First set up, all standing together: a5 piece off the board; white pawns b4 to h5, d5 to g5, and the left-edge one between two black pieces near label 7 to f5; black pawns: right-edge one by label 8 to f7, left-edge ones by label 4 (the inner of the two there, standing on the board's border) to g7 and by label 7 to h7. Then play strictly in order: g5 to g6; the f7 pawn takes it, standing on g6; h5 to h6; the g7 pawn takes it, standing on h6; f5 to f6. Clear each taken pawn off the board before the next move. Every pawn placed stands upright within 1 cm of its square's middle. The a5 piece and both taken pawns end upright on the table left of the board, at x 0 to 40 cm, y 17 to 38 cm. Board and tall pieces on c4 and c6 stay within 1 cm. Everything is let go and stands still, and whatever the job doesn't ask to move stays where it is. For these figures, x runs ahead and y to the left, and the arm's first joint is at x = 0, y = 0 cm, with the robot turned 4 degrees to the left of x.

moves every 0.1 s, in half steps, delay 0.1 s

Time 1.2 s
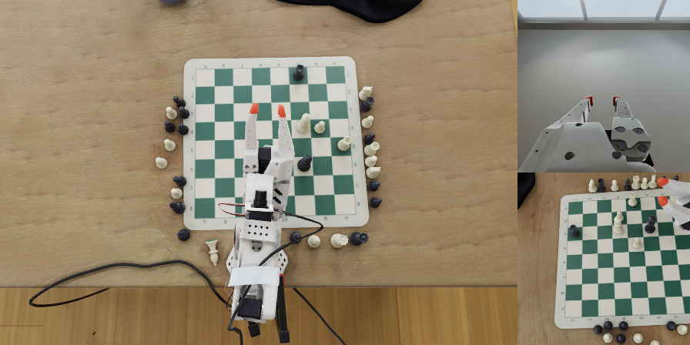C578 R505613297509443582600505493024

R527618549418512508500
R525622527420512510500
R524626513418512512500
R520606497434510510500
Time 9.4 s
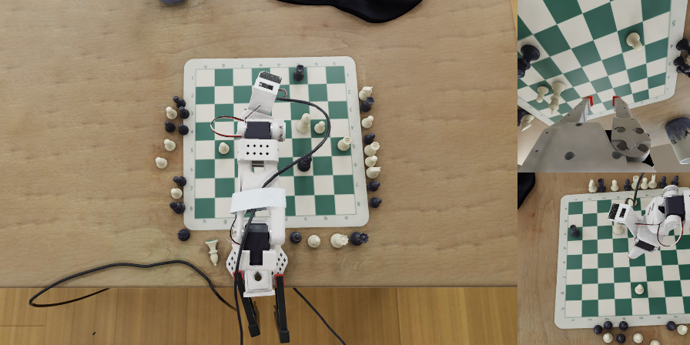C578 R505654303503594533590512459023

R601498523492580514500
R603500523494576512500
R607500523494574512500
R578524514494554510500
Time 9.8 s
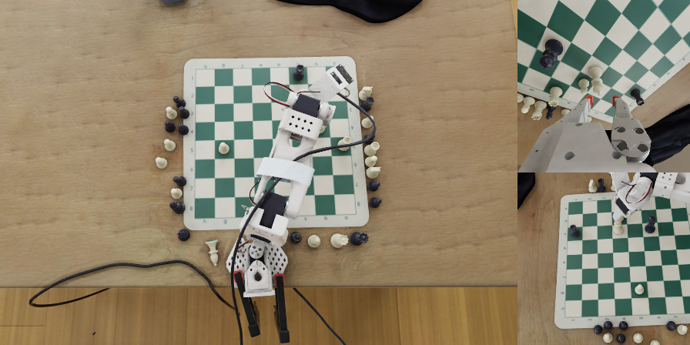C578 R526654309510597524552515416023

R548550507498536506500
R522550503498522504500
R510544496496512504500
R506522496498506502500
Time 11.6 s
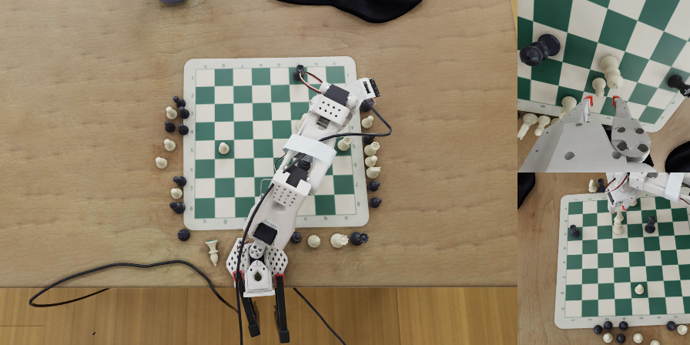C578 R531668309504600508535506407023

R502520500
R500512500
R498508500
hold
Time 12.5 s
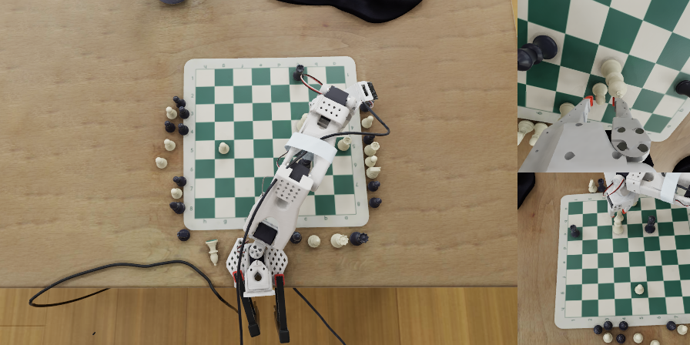C578 R532671310504600508535506407017

R500500500500500500491
hold
hold
hold
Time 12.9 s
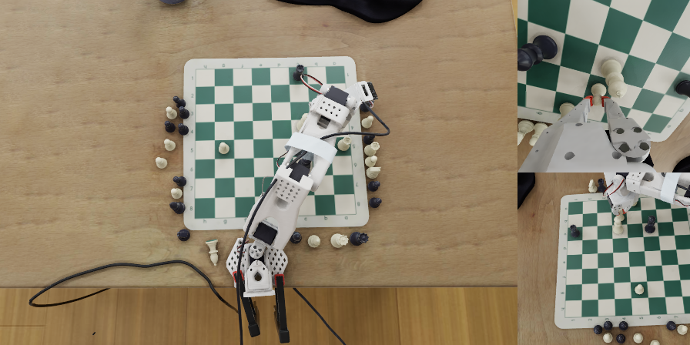C578 R532671310504600508535506407010

R500472502506500498500
R502444502510500494500
R498422492516502492500
R494410482518502490500
R467444451512496492500
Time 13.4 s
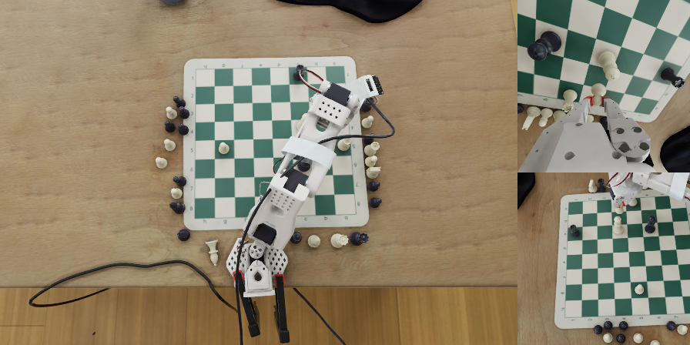C578 R531657308509598517535513407010

R442480426508490496500
R406494441506466498500
R383494471506446498500
R374496503502432500500
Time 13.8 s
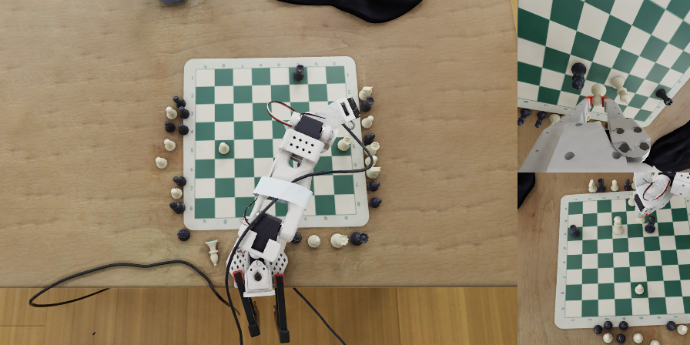C578 R514655296506598520552514416010

R373498523502426500500
R369500519500426500500
R370500509500428500500
R382522497496436498500
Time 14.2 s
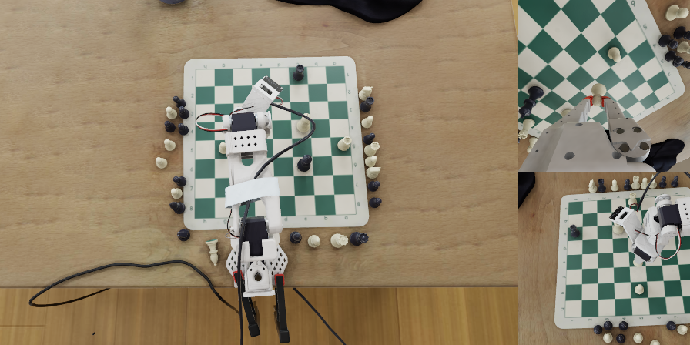C578 R488655299495598520587514453010

R394546489490446496500
R436558486486466494500
R474562487484484492500
R492546492488494494500
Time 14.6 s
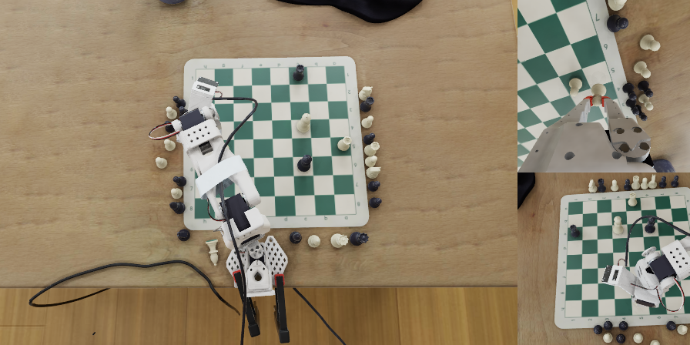C578 R474665298494599512596509475010

R496532492492496496500
R498520496
R498514496
R498508496
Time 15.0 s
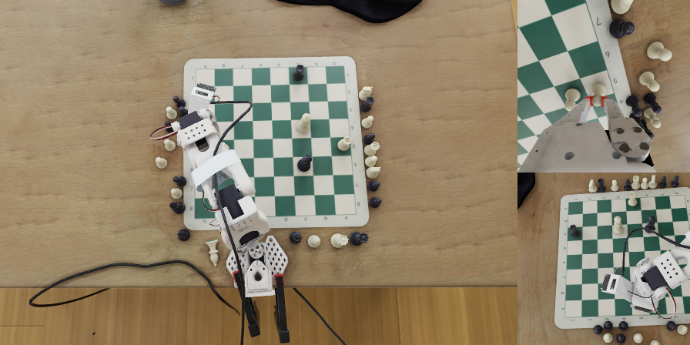C578 R474670298495600508597507475010

R498504496
R496502496
R498502496
R498502498
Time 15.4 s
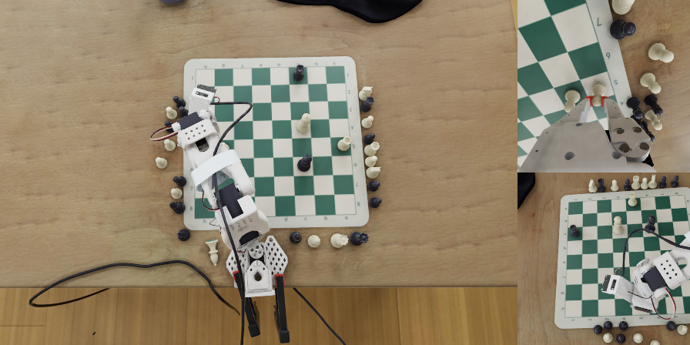C578 R474671297496600508597506475010

hold
hold
hold
hold
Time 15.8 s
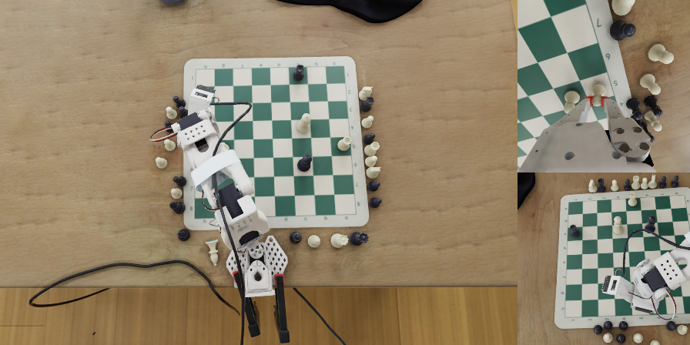C578 R474671297496600508597506476010

hold
R504496502500502500514
R508490506504506502514
R508474506506500502510
R504460504506494502500
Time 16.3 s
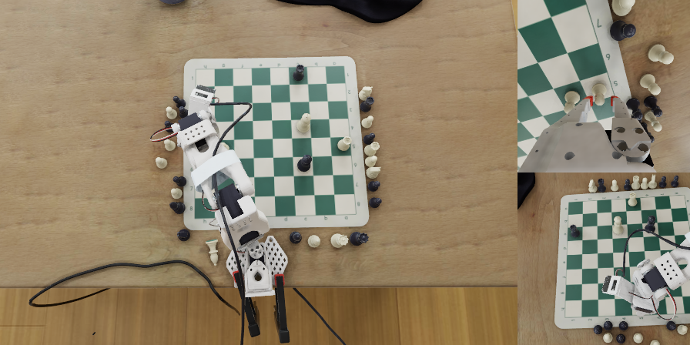C578 R474669297495599509597507477023

R494466506520478507500
R484474512534462511500
R482484512544452511500
R480488515552446509500
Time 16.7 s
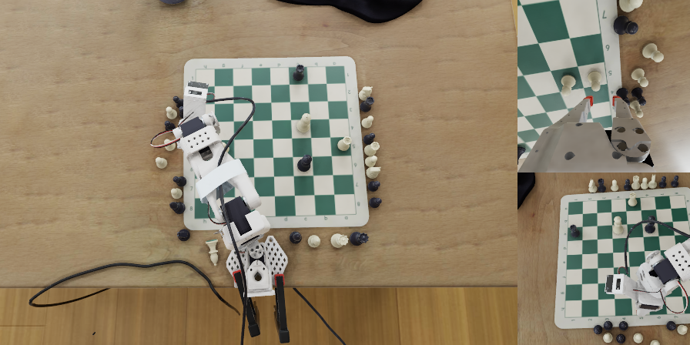C578 R472664299485595527599515504023

R480490515554446505500
R478492517556448501500
R480498513542460499500
R484506508530472497500
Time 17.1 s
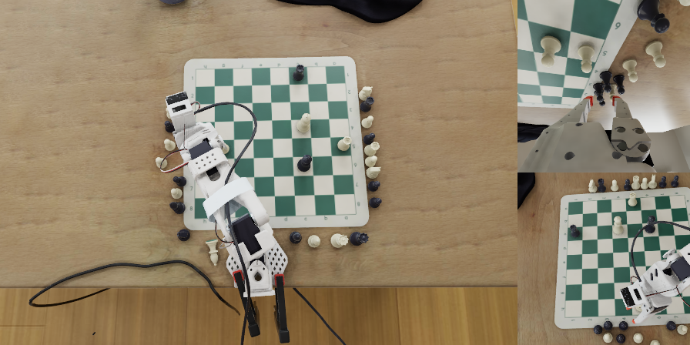C578 R467663303469579552590507544023

R492504504516484496500
hold
hold
hold
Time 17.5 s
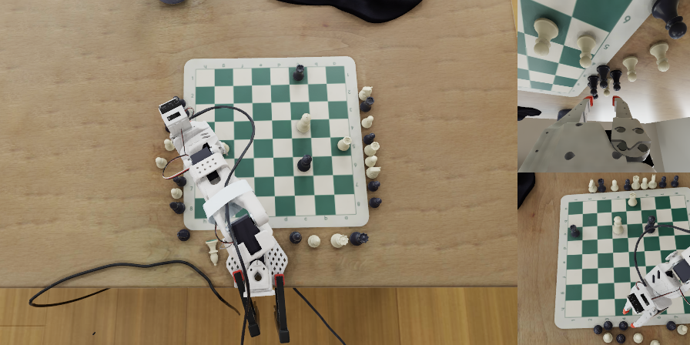C578 R466663304465575556587503550023

R490500508486498492500
R482500518474498485500
R479506519472498483500
R488522512468498481500
R494526506482500490500
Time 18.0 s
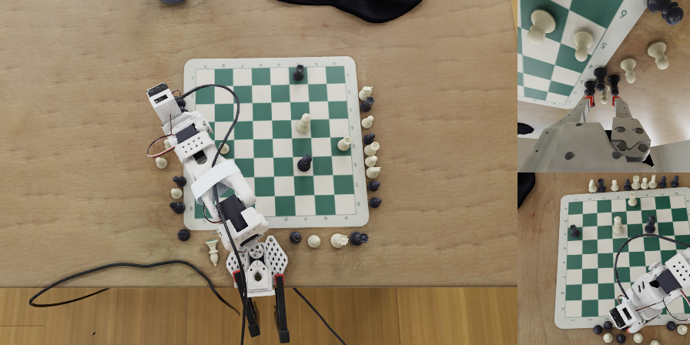C578 R463667306477590537586502551023

R498526502
R500516500
R500512498
R500506502
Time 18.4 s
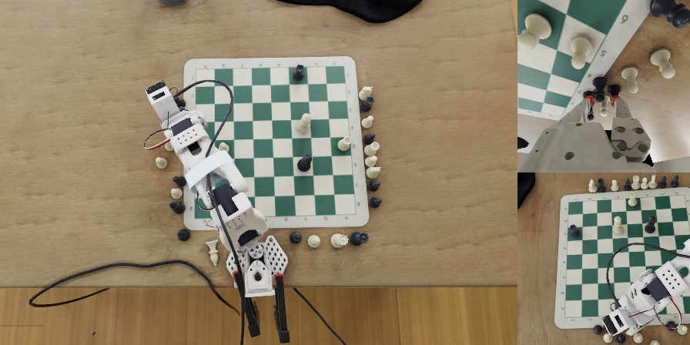C578 R463670306477590536586502551023

R500502500
hold
hold
R500500500500500500483
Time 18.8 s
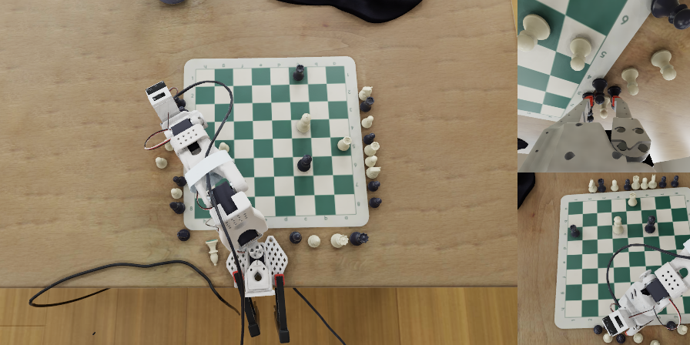C578 R463670306477591536586502551023

R500500500500500500483
R500500500500500500491
R500500500
hold
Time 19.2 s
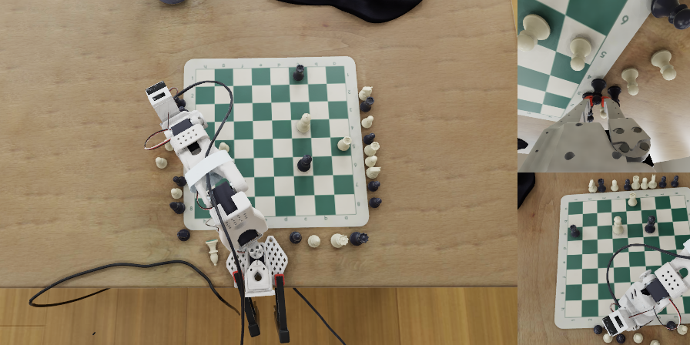C578 R463670306477591536586502551010

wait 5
R500480494
R502458488
R507458456502492502500
R512466426504486502500
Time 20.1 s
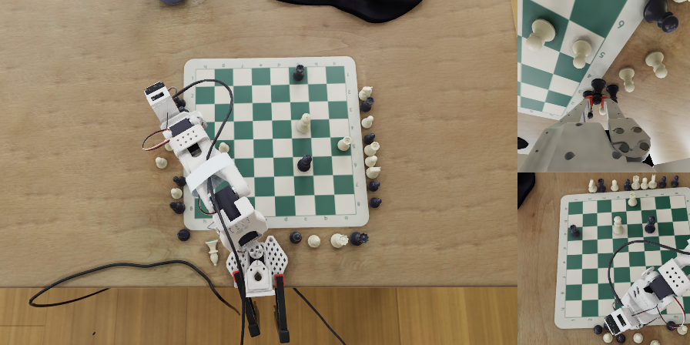C578 R464665302477591535585502553010

R532482409502488502500
R551490405502492502500
R570500426502510502500
R579506448504526504500
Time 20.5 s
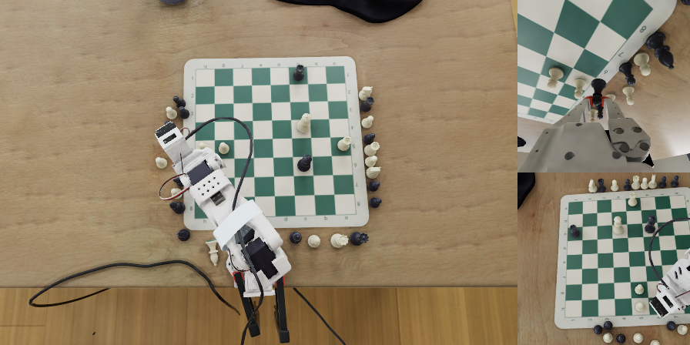C578 R474664283475591533582502558010

R565514470504528502500
R542518487506524502500
R520520497504514502500
R506518504504506502500
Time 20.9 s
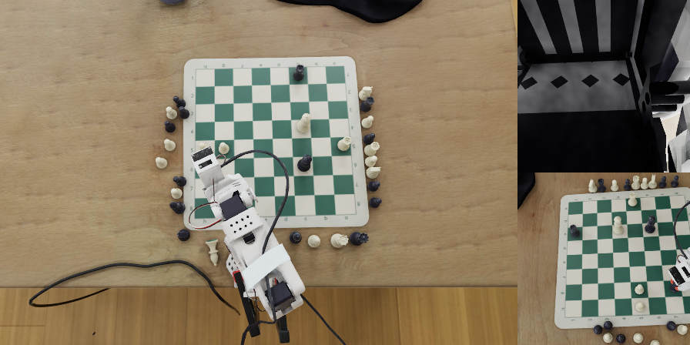C578 R484668277480591536589502545010

R502516502
R504514500498502500500
R504506502
hold
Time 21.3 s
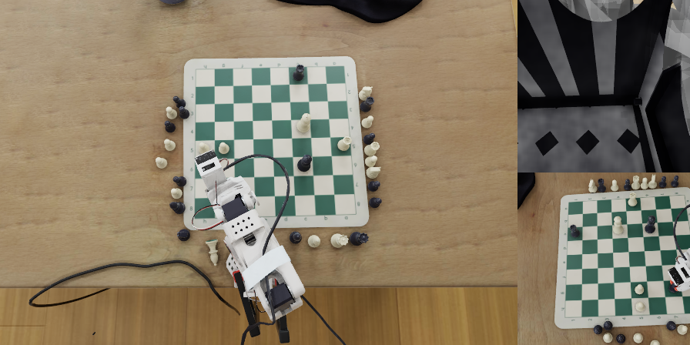C578 R484670278480591537589502545010

hold
hold
R504498502500504500514
R504496502500506500514
